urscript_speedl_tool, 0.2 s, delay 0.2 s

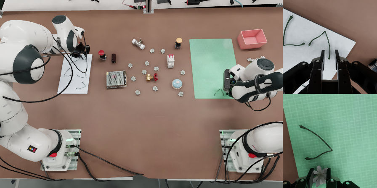R 520 1015 360, 0 100 0, 18 0 98, 25. L -419 997 614, 0 100 0, 91 0 41, 23. Camera 1032, -3 94 33, 100 3 0

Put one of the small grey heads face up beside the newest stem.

speedl(in_tool([0.002, -0.002, -0.002, 0.00, 0.00, 0.00]), a=5) # right
rq_move(255) # right
speedl(in_tool([0.000, 0.000, 0.000, 0.00, 0.00, 0.00]), a=5) # left
rq_move(193) # left
